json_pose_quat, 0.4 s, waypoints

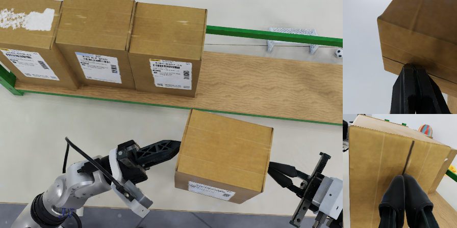R 245 -174 248, 37 93 -2, 91 -36 21, 0. L 256 -26 249, 42 -88 24, -16 -33 -93, 0. Camera 136 -35 827, 29 4 -96, 14 -99 0
{"right": {"position": [0.245, -0.174, 0.248], "rotation": [0.330, -0.545, -0.460, -0.619], "gripper": 0.000}, "left": {"position": [0.256, -0.026, 0.249], "rotation": [0.061, -0.224, 0.576, -0.784], "gripper": 0.000}}

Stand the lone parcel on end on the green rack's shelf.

{"right": {"position": [0.331, -0.198, 0.251], "rotation": [0.246, -0.575, -0.445, -0.641]}, "left": {"position": [0.327, -0.073, 0.255], "rotation": [0.141, -0.239, 0.596, -0.753]}}
